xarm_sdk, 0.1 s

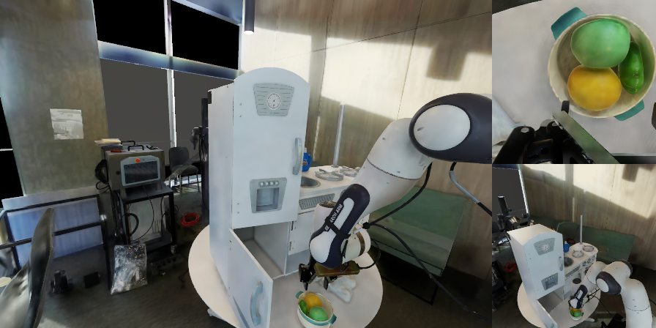R 503 -17 130, 6 -2 -100, 30 95 0, 75. Camera 44 492 747, 88 -40 -24, -41 -91 3
arm.set_servo_cartesian([502.9, -17.4, 130.4, 179.9, 3.7, 162.6])
arm.set_gripper_position(727)

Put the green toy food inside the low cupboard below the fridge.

arm.set_servo_cartesian([491.8, -14.1, 119.8, 180.1, 3.1, 162.5])
arm.set_gripper_position(720)
